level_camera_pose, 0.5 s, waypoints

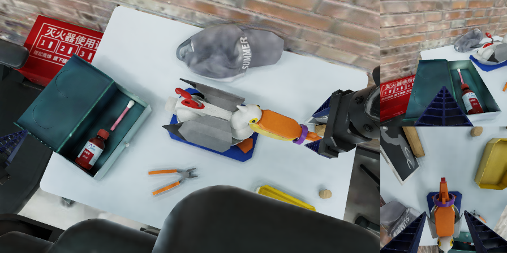R 269 675 171, -17 98 6, -32 0 -95, 69. L -371 689 168, 62 26 74, 77 0 -64, 0. Camera 872, 0 97 26, 100 0 0
R567669293483598506468500405069 L407672292562526574577500436000

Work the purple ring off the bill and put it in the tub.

R567672293483598506468500405070 L414675295559534574579498438002
